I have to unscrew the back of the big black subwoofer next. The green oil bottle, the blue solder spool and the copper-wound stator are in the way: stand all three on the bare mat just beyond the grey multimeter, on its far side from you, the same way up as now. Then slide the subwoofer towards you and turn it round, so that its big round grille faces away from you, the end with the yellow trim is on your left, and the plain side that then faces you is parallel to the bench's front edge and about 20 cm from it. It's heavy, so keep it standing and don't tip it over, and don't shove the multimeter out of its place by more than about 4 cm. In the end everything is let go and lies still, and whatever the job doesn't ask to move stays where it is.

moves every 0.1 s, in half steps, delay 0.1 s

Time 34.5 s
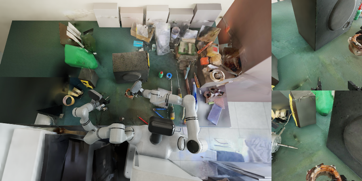C573 R485821350451579537560500580016e576745305 L434815331533582547583499444065e419787261

R561496519500508500490
R576496530502510499490
R554496522502508499490
R550496520500508500490
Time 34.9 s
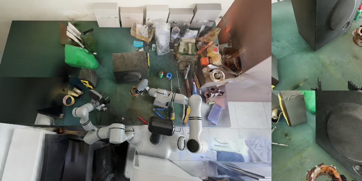C573 R496820353453579539564500577016e585744305 L434815331533582547583499444065e419787261

R559496520500508500490
R576498528500512500490e554512489
R552498519500508500490e538514492
R551502517500508500490
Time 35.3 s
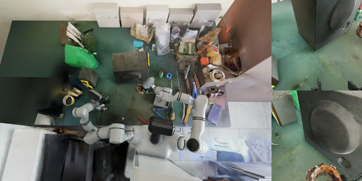C573 R508820357455579542569500573016e593745303 L434815331533582547583499444065e419787261

R559500520500508500490
R575500526502512499490
R549500518500510500490
R548504516500508500490
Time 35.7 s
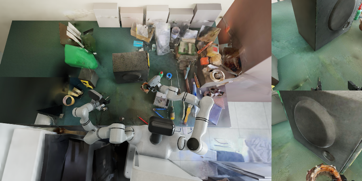C573 R519820361458579545573500568016e601745301 L434815331533582547583499444065e419787261

R559506520500510500490
R575508526502512499490
R548504516502508499490
R548506516500508500490e525516487
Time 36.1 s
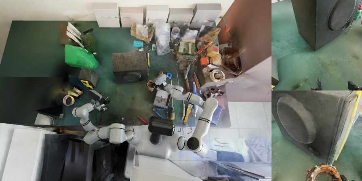C573 R531821365461579548578500563016e607746298 L434815331533582547583499444065e419787261

R558510518500510500490e530520483
R578518523497514499490
R553510516499508498490
R547506517501508502490
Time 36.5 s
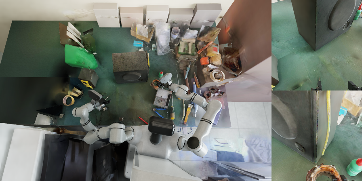C573 R542824368465579550581500558016e612748295 L434815331533582547583499444065e419787261

R553506521501508502490
R574512524500512500490
R548506516500508500490
R541514515501508502490
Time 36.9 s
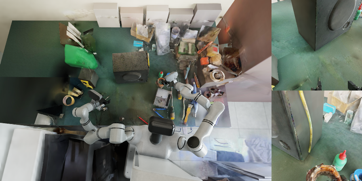C573 R554826372468579552585500553016e616749292 L434815331533582547583499444065e419787261

R549524518501510502490
R548524514500508500490
R519534505e501532493
R501546502
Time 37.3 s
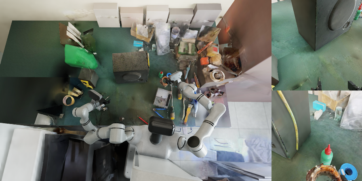C573 R562830375470579554587499549016e618752290 L434815331533582547583499444065e419787261

R499548498
R497534497
R495520498
R497520497
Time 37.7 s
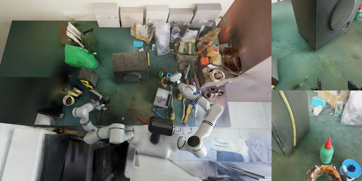C573 R563837375470579554587500549016e617758290 L434815331533582547583499444065e419787261

R497512499
R497506499
R497500499500500500521
R497500499500500500521
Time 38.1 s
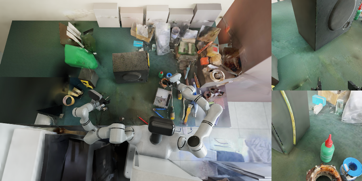C573 R563839375470579554587500549017e617759290 L434815331533582547583499444065e419787261

R499502498499500498518
R501504497
R500504496
R500504496
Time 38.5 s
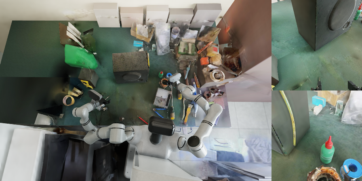C573 R562838376470578554587500549035e617759290 L434815331533582547583499444065e419787261

R501504497
R505486491
R507468486
R513446485
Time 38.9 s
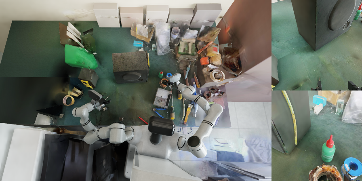C573 R562837374470579553587500549035e618757290 L434815331533582547583499444065e419787261

R517434484
R512456493
R506484499e508500492
Re503510497
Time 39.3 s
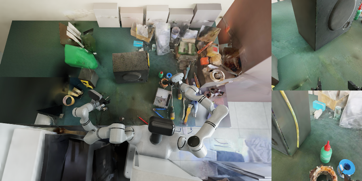C573 R564828372470579554587500549035e622752288 L434815331533582547583499444065e419787261

hold
hold
hold
hold
R485486506505488498465
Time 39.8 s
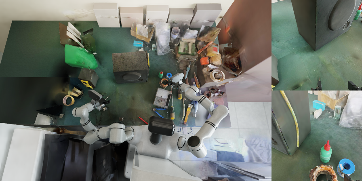C573 R564828371471579554587500548035e622753287 L434815331533582547583499444065e419787261

R471472513510476493465
R460464518514472492477
R457462517515472489500
R454462516513470490500
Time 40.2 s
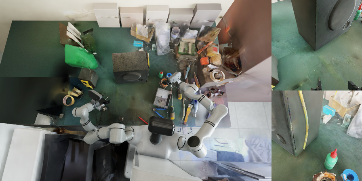C573 R559823374466577554578490562000e620751289 L434815331533582547583499444065e419787261

R455462517513470490500
R457464517513472490500
R456466515513470490500
R456464515514470492500
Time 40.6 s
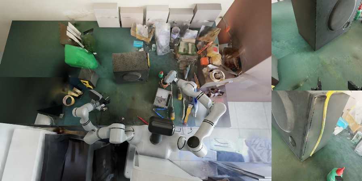C573 R550816377461574554560477576000e616749292 L434815331533582547583499444065e419787261

R455464513511470491500
R455466513511470491500
R454464514513470490500
R455466513513470490500
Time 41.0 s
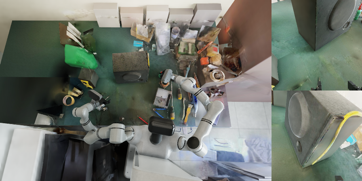C573 R542809380454572552539464585000e611747296 L434815331533582547583499444065e419787261

R454464514513470490500
R454466514511470491500
R453466512511470491500
R455468511510472493500
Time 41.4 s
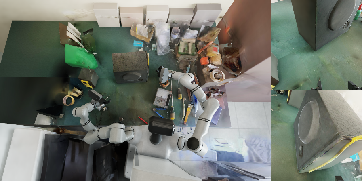C573 R534801384449571548516453587000e604746300 L434815331533582547583499444065e419787261

R458470508510474493500
R473482503505486496500
R487494499
hold
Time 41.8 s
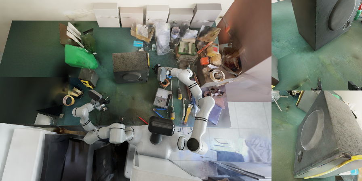C573 R528797385446571545502447585000e597744302 L434815331533582547583499444065e419787261

hold
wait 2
R489502500
R482504504
R479502503
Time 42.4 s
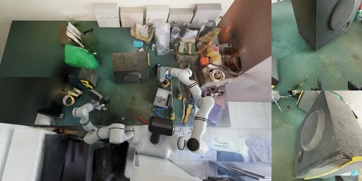C573 R526797385446571545502448585000e596744302 L434815331533582547583499444065e419787261

R483502501
R487502499
R489502500
R489500500
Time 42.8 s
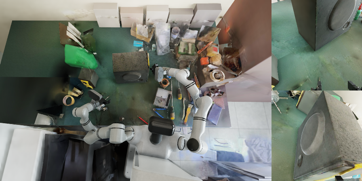C573 R523797385446571545502448585000e594744303 L434815331533582547583499444065e419787261

R489500500
R491500500
R490498498
R491496495
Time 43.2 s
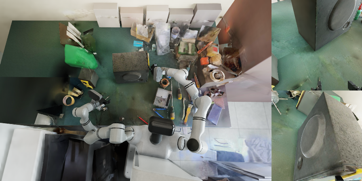C573 R521797385446571545502448585000e593744303 L434815331533582547583499444065e419787261

R489494494
R486492489498502501500
R485492485496504502500
R481492478497504503500
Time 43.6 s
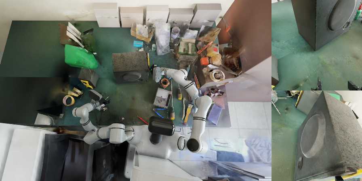C573 R521797384448572545504449586000e593743303 L434815331533582547583499444065e419787261

R477490473497506503500
R473490468495506504500
R470490467493504505500
R466490467493504505500
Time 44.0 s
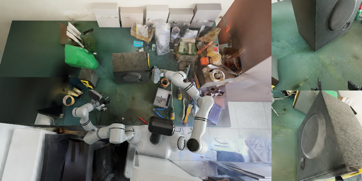C573 R521797381451574547510452587000e595740303 L434815331533582547583499444065e419787261

R466488467496506506500
R464488468496504506500
R464488468496504506500
R470486481498502505500
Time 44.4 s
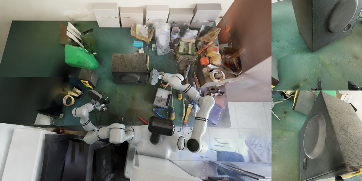C573 R518797375454576546517456588000e596738302 L434815331533582547583499444065e419787261

R470486482500500504500
R470488482499502507500
R468488481499500507500
R472488486499498507500
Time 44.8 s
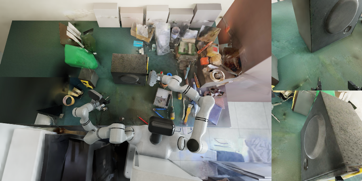C573 R517797372455576546521458589000e596736302 L434815331533582547583499444065e419787261

R470486487499500507500
R469486483499502507500
R469486483
R473486488501498506500
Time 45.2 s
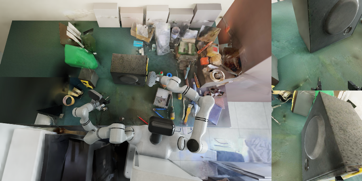C573 R515797370456577546523460589000e595736302 L434815331533582547583499444065e419787261

R475486493
R478486494
R478486494
R479486496
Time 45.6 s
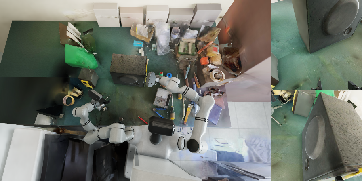C573 R515797369456577546524461589000e595735302 L434815331533582547583499444065e419787261

R479488496
R479488498
R479488498
R479488498
R479488498
R479488498
R479488498
R479488498
R479488498
R479488498
R474486492
R472486486504496505500
R467486480500498504500
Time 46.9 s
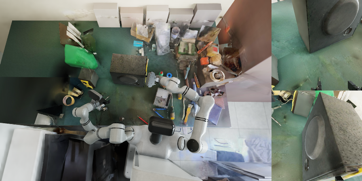C573 R514797369456577546524461589000e595735302 L434815331533582547583499444065e419787261

R464488477497502508500
R460488474497506508500
R458488475497506508500
R457486473497504508500
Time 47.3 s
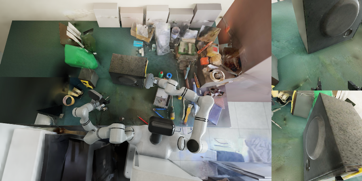C573 R512797365458578546530464588000e593733302 L434815331533582547583499444065e419787261

R458488475497504508500
R460488478499506507500
R460488478497506508500
R457486477497504508500
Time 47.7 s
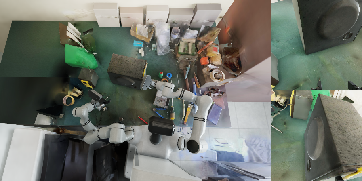C573 R508797361459579546537468587000e590731303 L434815331533582547583499444065e419787261

R458486479497506508500
R458486479497506508500
R461488480499506507500
R462488484499506507500
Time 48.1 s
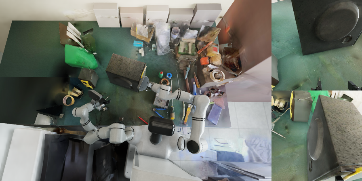C573 R503797356460580545544473586000e586730303 L434815331533582547583499444065e419787261

R462488484499506507500
R460488485498508510500
R460486485500506509500
R460486485499506507500
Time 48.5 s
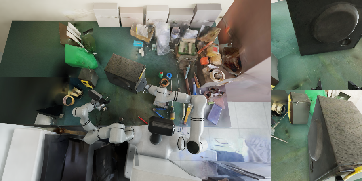C573 R499797353462580545551478583000e582729303 L434815331533582547583499444065e419787261

R459486487499506507500
R459486487500508509500e474506500
R459486487500508509500e474506500
R464486492500506509500
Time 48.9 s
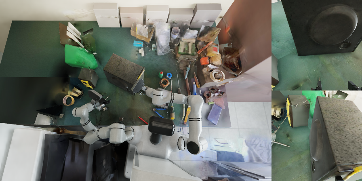C573 R494797349463581546558482579000e577729303 L434815331533582547583499444065e419787261

R464486494500504509500
R471486498501504508500
R474486500502502505500
R490488502
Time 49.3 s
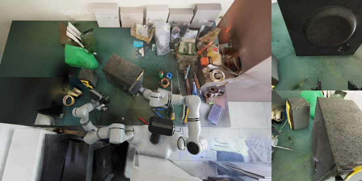C573 R491797347463581545562485577000e574729303 L434815331533582547583499444065e419787261

R506492504504500505500
R521498497502484499500
R535510489500470491500
R536512488499468492500
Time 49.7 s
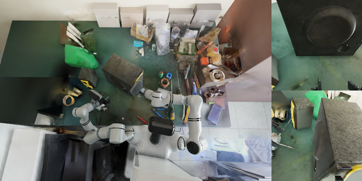C573 R493796345460581543554483582000e577729303 L434815331533582547583499444065e419787261

R532510488499468494500
R526508495503468497500
R521508497503468497500
R516510502504468498500
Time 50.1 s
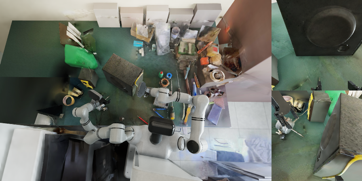C573 R498799343455583534530479593000e586732303 L434815331533582547583499444065e419787261

R511512504507470501500
R510512509508470503500
R509510511508470503500
R509510516511474504500
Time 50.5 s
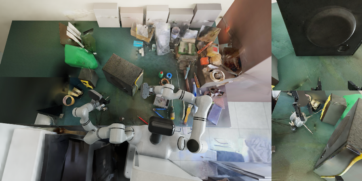C573 R500801344448581527506472596000e592737303 L434815331533582547583499444065e419787261

R506510515513472505500
R508510518514474507500e520546496
R510510522514476507500e519548494
R513514525518476505500
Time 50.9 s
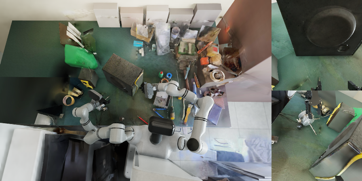C573 R502802348440576524487461591000e597745302 L434815331533582547583499444065e419787261

R514512527519478505500
R516508530520480506500
R519506533523482507500
R521508537525484507500
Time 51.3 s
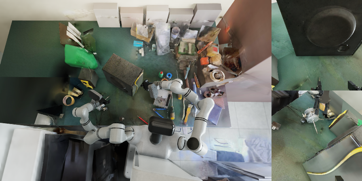C573 R504803353433571524472446580000e600752301 L434815331533582547583499444065e419787261

R521510539524484505500
R523508542526486504500
R526508545528488503500
R530510548529490501500
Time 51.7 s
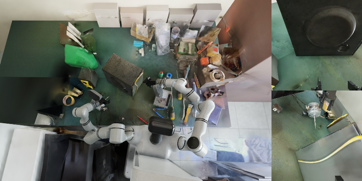C573 R509805362428563529464431563000e602758298 L434815331533582547583499444065e419787261

R531512550529492501500
R528512549528494499500
R526512543523496498500
R520508535521496497500
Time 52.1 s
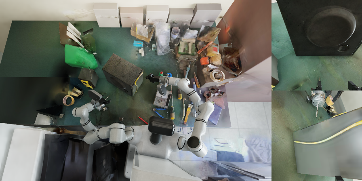C573 R515807372427557537459420544000e603764297 L434815331533582547583499444065e419787261

R518508527514498498500
R514508522513500499500
R513506519510500498500
R511506515508500499500
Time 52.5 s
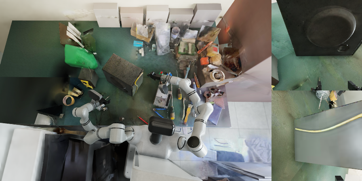C573 R518808377427554542457416533000e603766296 L434815331533582547583499444065e419787261

R511504515506500499500
R510504513506500499500
R509504511506500499500
R507504512506500499500
